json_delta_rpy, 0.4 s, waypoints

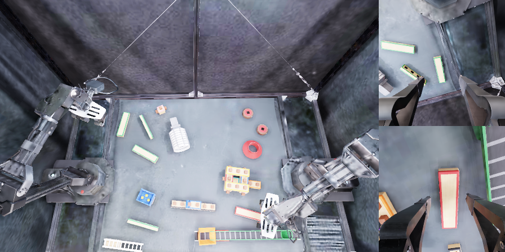R -148 -254 50, 1 -1 -100, -97 26 -1, 47. L 189 402 236, 0 0 -100, 34 94 0, 56. Camera -188 18 1056, 40 2 -92, 0 -100 -2

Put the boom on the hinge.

{"right": {"position": {"x": 1.8, "y": -0.1, "z": -40.3}, "rotation": {"roll": -0.3, "pitch": 0.1, "yaw": 0.0}, "grip": 0.78}, "left": {"position": {"x": -0.1, "y": 0.0, "z": -0.1}, "rotation": {"roll": 0.0, "pitch": 0.1, "yaw": 0.0}}}
